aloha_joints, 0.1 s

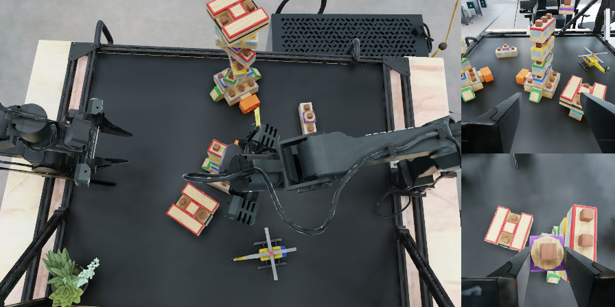R joints 13 105 105 -59 15 23, -56 -6 240, 15 55 -82, 97 -25 0, 31. L joints 0 14 22 -27 0 0, -1 234 201, -1 -94 -33, -100 1 1, 56. Camera -223 -13 959, 28 2 -96, 5 -100 0
[-0.005, 0.246, 0.382, -0.475, -0.008, 0.003, 0.70, 0.231, 1.832, 1.833, -1.021, 0.271, 0.399, 0.38]

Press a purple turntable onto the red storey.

[-0.005, 0.246, 0.382, -0.475, -0.008, 0.003, 0.72, 0.153, 1.863, 1.957, -1.124, 0.289, 0.430, 0.01]
